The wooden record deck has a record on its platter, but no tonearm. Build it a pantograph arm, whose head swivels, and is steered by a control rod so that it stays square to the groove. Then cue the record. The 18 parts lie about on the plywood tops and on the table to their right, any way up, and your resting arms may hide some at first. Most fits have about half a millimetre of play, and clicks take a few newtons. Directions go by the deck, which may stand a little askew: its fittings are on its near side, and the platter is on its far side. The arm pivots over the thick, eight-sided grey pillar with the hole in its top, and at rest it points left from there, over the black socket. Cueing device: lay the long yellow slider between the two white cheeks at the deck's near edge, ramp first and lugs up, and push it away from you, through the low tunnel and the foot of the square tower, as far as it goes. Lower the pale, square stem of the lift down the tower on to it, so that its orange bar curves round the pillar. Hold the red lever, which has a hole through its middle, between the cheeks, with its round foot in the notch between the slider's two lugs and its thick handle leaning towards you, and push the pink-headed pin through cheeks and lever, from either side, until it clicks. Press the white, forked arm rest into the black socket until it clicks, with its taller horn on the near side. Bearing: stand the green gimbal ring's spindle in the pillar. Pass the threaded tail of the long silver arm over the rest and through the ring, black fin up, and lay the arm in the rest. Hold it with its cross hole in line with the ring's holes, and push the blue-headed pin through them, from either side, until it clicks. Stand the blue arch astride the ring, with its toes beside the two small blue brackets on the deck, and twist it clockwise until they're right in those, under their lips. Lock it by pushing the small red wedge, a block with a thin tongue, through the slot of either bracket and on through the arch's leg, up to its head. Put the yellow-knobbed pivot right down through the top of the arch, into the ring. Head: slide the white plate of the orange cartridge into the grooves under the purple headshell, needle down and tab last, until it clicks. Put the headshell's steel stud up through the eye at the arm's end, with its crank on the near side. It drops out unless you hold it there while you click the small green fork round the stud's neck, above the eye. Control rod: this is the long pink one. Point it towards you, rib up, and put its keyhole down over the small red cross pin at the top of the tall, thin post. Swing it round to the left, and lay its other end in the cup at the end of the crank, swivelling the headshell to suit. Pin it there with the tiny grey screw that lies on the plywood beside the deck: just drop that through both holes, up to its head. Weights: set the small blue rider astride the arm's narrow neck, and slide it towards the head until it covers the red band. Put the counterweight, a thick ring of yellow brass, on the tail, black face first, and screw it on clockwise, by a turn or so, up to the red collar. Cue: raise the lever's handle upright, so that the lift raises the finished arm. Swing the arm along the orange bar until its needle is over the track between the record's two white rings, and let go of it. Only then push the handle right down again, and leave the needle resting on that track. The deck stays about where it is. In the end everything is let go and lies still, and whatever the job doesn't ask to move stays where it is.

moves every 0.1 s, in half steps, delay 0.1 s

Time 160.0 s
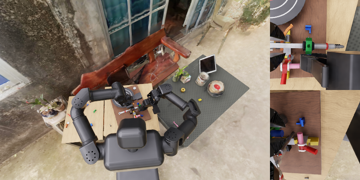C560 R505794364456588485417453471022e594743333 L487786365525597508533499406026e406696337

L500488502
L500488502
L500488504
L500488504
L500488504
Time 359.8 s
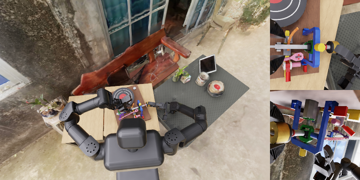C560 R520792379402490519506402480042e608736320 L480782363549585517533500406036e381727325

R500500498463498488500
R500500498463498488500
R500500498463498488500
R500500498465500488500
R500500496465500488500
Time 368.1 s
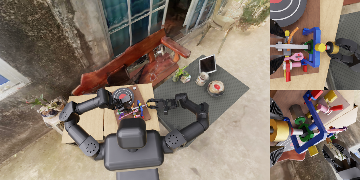C560 R519793379404524513484412545054e608729322 L480782363549585517533500406036e381727325

R498498500533500511500
R498498498533500511500
R498498498535500514500
R500498496535500514500
R498498496535500512500
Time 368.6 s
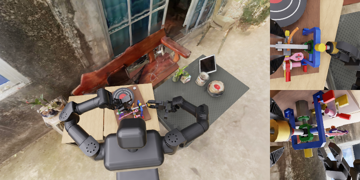C560 R519792379402506519496401511054e609733320 L480782363549585517533500406036e381727325

R498500496533500511500
R498500496533500513500
R498500496535500514500
R498500496535500512500
R498502496519500506500
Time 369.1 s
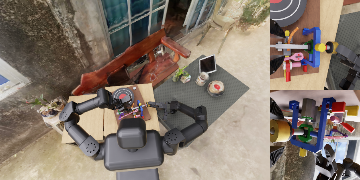C560 R519792379402490518506402481054e608736320 L480782363549585517533500406036e381727325

hold
hold
hold
R500500500506500503500
R500500500512500505500
R500502498508500503495
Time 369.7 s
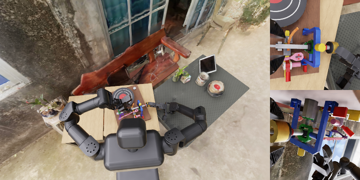C560 R519792378403486517509404474054e608738320 L480782363549585517533500406036e381727325

R500502498502500500495
R500500500500500500494
R500500500500500500494
R500500500500500500494
R500500500500500500494
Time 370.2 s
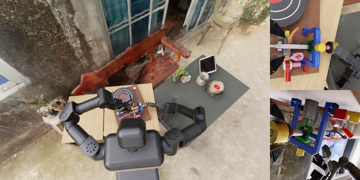C560 R519792378403485517510405472047e607738320 L480782363549585517533500406036e381727325

R500500500500500500494
R500500500500500500494
R500498500500500500494
R500498500500500500495
R500498500500500500495
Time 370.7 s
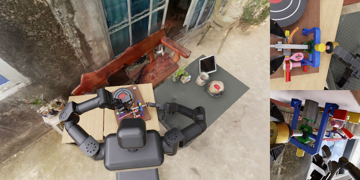C560 R519792378403485517510405472043e607738320 L480782363549585517533500406036e381727325

R500500500484500494507
R498500500469500491500
R498498498465500488500
R500500498465500488500
R500500496465498488500
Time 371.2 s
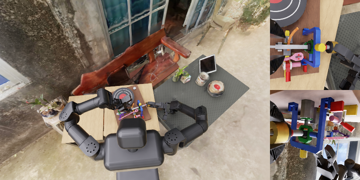C560 R519793379402496520503400492043e609735319 L480782363549585517533500406036e381727325

R500498498465498488500
R500498498465500488500
R500498498465500488500
R500498498463500488500
R500498500465500488500
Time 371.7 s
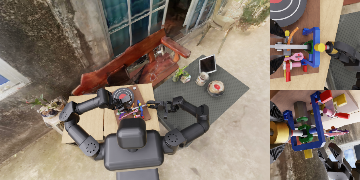C560 R519793378403514518491404525043e609732320 L480782363549585517533500406036e381727325

R500498500465498488500
R500498500465498488500
R500498500465500488500
R500498498465500490500
R500498498465500490500
